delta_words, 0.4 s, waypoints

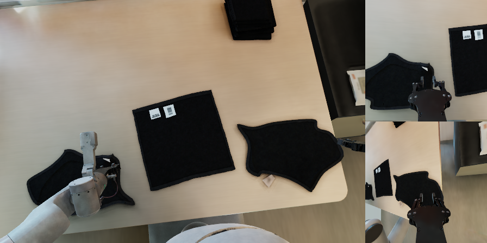R 539 933 180, -46 79 40, 88 47 9, 32. L -252 969 100, -5 93 37, 98 -3 20, 32. Camera 1032, 0 97 26, 100 0 0

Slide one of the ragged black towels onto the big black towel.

R right 0 tipaway 0 close 1 L right 24 down 1 away 5 tipnear 1 tipleft 2 open 1
